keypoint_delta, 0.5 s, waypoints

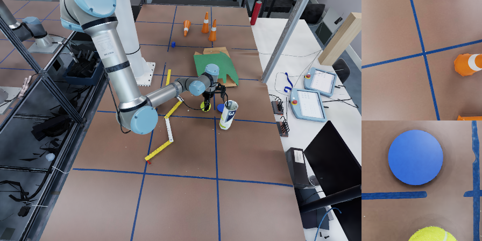R 165 956 783, -1 100 -1, -8 -1 -100, 65. L 187 750 1929, 11 99 2, -28 5 -96, 87. Camera 995, 0 82 57, 100 0 0

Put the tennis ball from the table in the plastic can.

R514324484497500461503501540
